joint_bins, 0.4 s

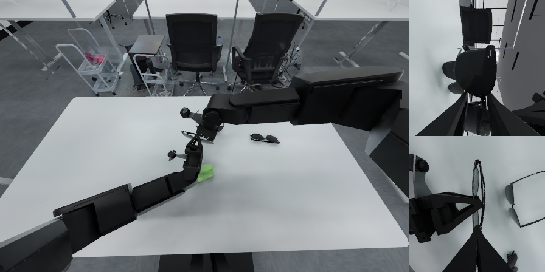R joints -69 19 100 -103 -69 -15 66, 473 21 164, 7 20 -98, 95 -31 1, 0. L joints 11 -24 -68 93 113 -13 56, 481 55 111, 99 -11 -6, 6 0 100, 29. Torso joints 39. Base. Camera 219 27 590, 50 -1 -87, 0 -100 1

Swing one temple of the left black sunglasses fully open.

131 124 130 133 130 127 125 1 128 128 128 128 128 128 128 63 128 128 128 128
